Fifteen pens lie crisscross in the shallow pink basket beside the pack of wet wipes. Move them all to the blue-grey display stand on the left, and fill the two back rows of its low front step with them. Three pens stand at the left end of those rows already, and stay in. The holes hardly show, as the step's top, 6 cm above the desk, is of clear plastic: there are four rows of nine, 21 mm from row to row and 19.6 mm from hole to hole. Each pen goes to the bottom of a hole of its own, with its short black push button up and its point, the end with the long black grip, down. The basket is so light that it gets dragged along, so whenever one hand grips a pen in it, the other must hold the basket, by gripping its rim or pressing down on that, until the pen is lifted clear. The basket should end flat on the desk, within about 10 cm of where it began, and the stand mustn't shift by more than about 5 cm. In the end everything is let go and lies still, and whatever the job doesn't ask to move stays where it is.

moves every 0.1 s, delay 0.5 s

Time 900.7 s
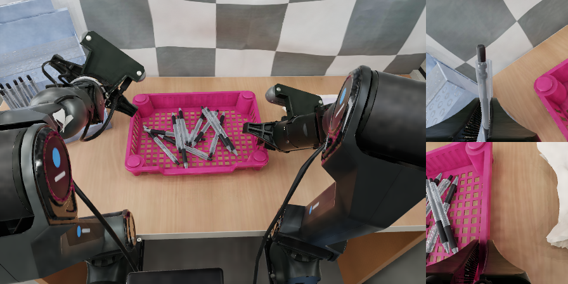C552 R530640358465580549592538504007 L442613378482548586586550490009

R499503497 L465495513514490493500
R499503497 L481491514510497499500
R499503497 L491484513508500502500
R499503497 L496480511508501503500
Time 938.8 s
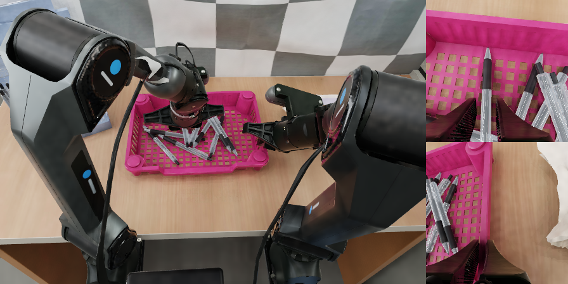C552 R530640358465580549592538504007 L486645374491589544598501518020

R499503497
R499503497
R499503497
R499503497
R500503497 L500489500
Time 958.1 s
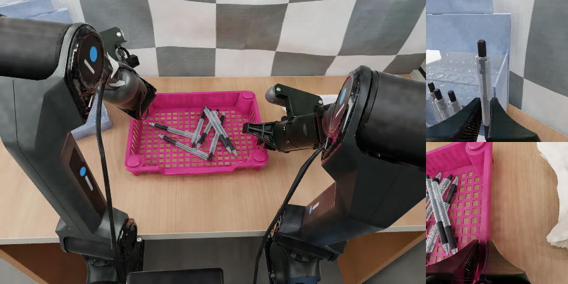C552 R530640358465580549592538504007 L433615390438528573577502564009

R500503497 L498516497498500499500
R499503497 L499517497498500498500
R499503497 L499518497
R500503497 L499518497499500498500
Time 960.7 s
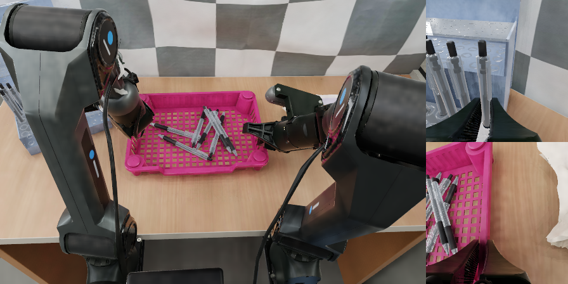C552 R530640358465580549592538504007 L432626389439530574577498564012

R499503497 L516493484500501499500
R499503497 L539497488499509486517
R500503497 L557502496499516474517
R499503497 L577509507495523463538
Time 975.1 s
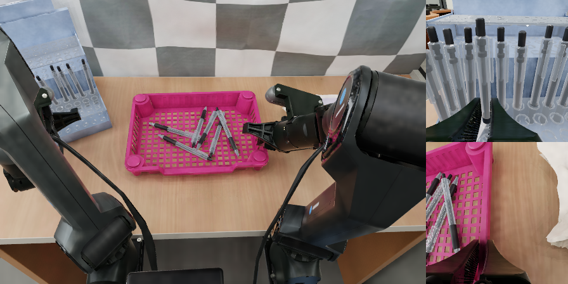C552 R530640358465580549592538504007 L408629372463527589592497539009

R499503497 L502502497
R499503497 L501501498
R499503497
R500503497
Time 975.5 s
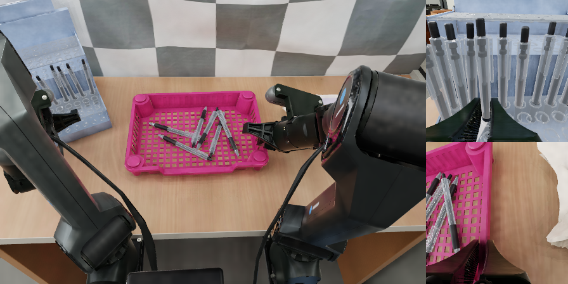C552 R530640358465580549592538504007 L408629372463527589592497540009

R500503497
R499503497 L500500500500500500505
R499503497 L500500500500500500505
R500503497
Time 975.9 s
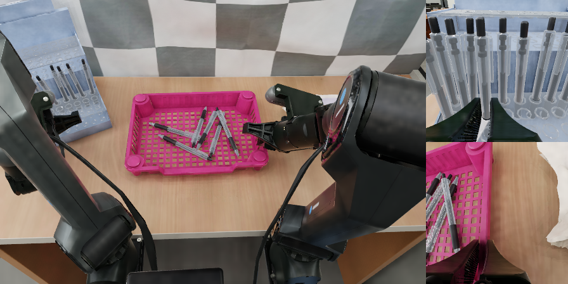C552 R530640358465580549592538504007 L408630371462528588592497540009

R500503497
R499503497
R499503497
R500503497 L504495491
R499503497 L508492482
R499503497 L521485483495502499514
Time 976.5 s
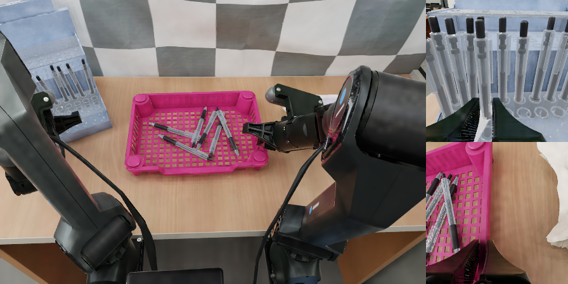C552 R530640358465580549592538504007 L408630371462528588592497540013

R499503497 L533481490490503499514
R500503497 L543484499486503493536
R500503497 L547491503483501488530
R499503497 L550496506482499479519
R499503497 L553497511481498474505
R499503497 L564499515477500469500
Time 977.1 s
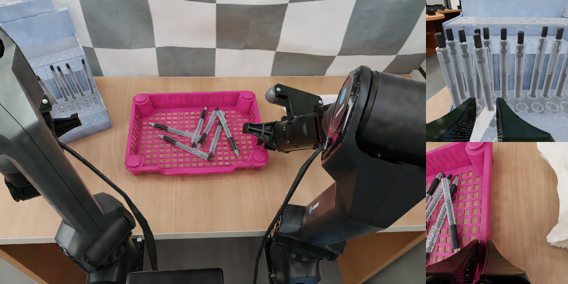C552 R530640358465580549592538504007 L413624366462529588592500540026

R500503497 L575501518473503467500
R500503497 L584503515470505469500
R499503497 L589505512468507472500
R499503497 L590509505465508477500
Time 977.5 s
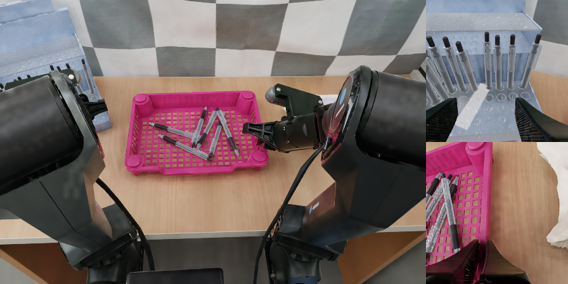C552 R530640358465580549592538504007 L430621369471550582593492537059

R500503497 L590510500464510480500
R499503497 L590509493464511484500
R499503497 L590509487465512487500
R500503497 L587508479466512491500
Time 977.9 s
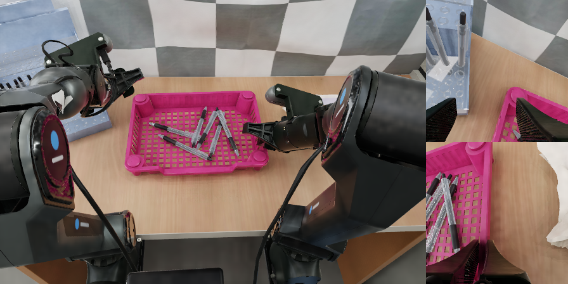C552 R530640358465580549592538504007 L455621377497577564589473537059

R499503497 L583508473466512493500
R499503497 L565505473472511496500
R500503497 L548503475478509498500
R500503497 L525499483487505499500
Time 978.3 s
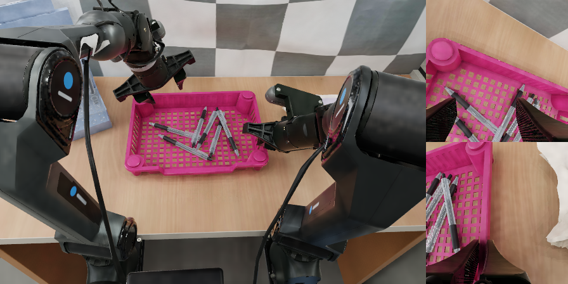C552 R530640358465580549592538504007 L484625379520593530588469537059

R499503497 L511497489492502500500
R499503497 L503496493496501500500
R499503497 L501496494497501501500
R500503497 L501497494497501501500
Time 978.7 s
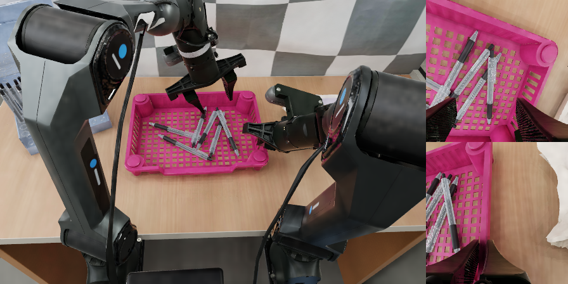C552 R530640358465580549592538504007 L508628373528596498590474534059

R500503497 L501497494497501501500
R499503497 L501497495
R499503497 L500498497
R499503497
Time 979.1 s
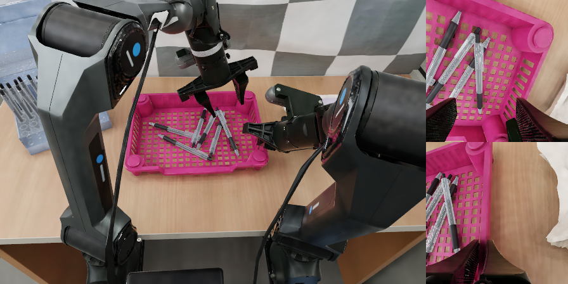C552 R530640358465580549592538504007 L511629372529596495591475534059

R499503497
R499503497
R499503497
R500503497 L501510497496502501460
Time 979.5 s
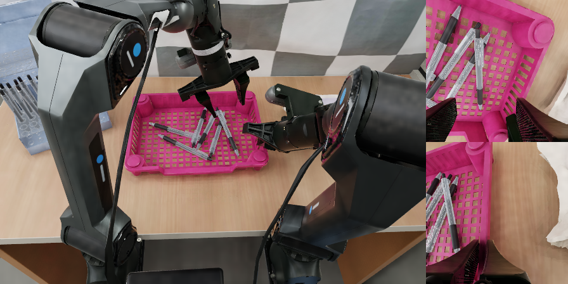C552 R530640358465580549592538504007 L511628371528596492591476534059

R500503497 L502520494492504503460
R499503497 L502531493489505504473
R499503497 L503537492488505504493
R499503497 L502534496491504502500
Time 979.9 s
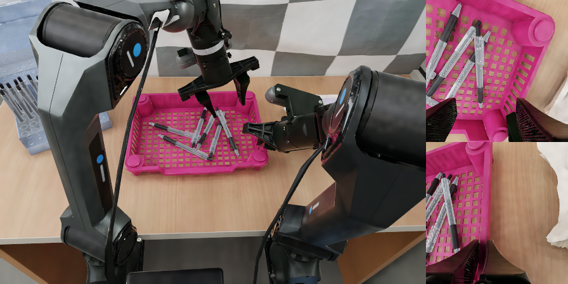C552 R530640358465580549592538504007 L511628371528596492591476534059

R499503497 L502530498494503501500
R500503497 L503522501498502500500
R499503497 L503517504
R499503497 L503510504
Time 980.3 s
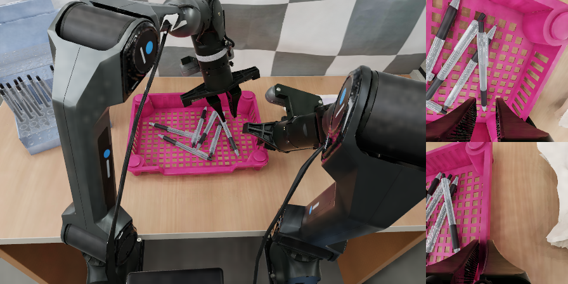C552 R530640358465580549592538504007 L511637369523595481593484533019

R500503497 L502505503
R499503497 L502502502
R499503497 L502502501
R499503497 L501502501
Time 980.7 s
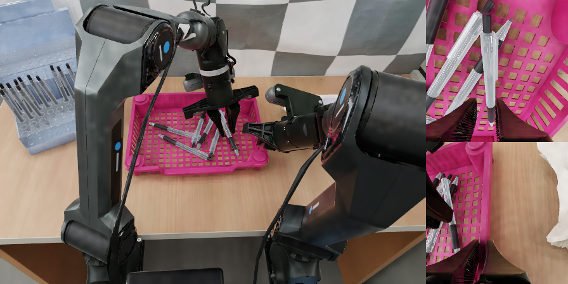C552 R530640358465580549592538504007 L511645368520594473594489532019

R499503497 L501502501
R499503497
R500503497
R500503497
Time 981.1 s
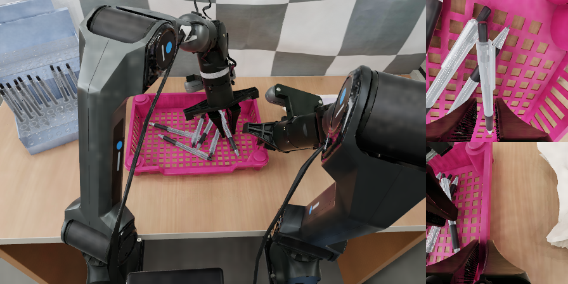C552 R530640358465580549592538504007 L512646368521594474594488532019

R499503497
R499503497
R499503497
R499503497 L500500500500500500488
R500503497 L500500500500500500488
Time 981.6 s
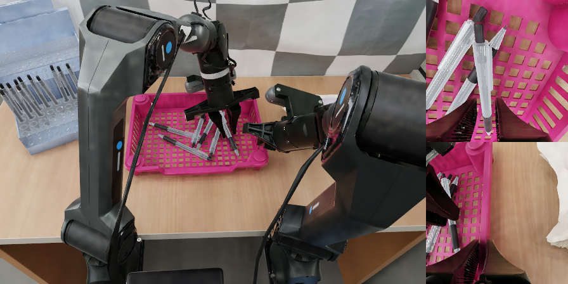C552 R530640358465580549592538504007 L512646369521594475594487531019

R500503497
R499503497
R499503497
R499503497
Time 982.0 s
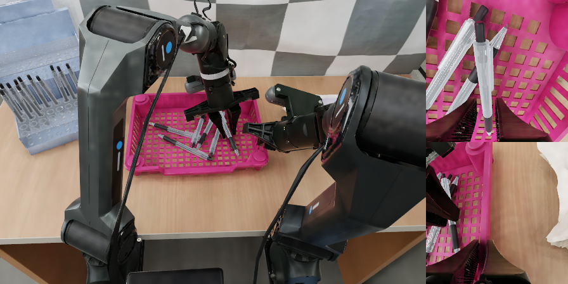C552 R530640358465580549592538504007 L512646368521594475594487531011

R499503497 L500490500
R500503497 L500480500501500500500
R499503497 L499468501505498499500
R499503497 L499457502508498497500
R500503497 L489450504516496495500
R499503497 L478449505521494493500
R499503497 L456453507531491492500
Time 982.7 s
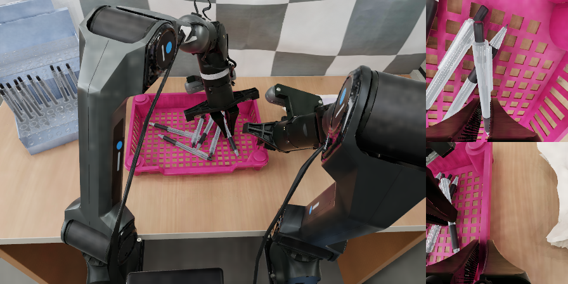C552 R530640358465580549592538504007 L512646368521594475594487531009

R499503497 L438457513539490492500
R500503497 L425465512545489497500
R500503497 L421469510547488502500
R499503497 L418476510546486509500
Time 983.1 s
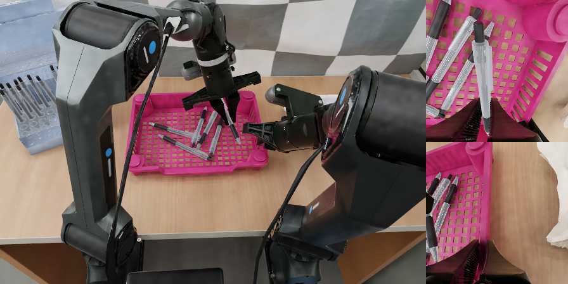C552 R530640358465580549592538504007 L510631368527595488592478532009

R499503497 L416479510544485515500
R499503497 L414482511539483521500
R500503497 L412482512534482526500
R499503497 L411481510527481529500
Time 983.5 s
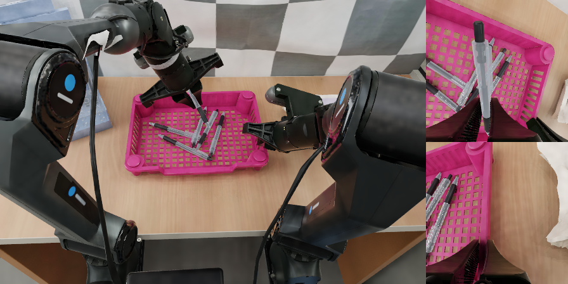C552 R530640358465580549592538504007 L487620370531589534586459529009

R499503497 L410481507522481532500
R499503497 L411481502516481534500
R499503497 L412481498511481535500
R500503497 L425490499506484528500
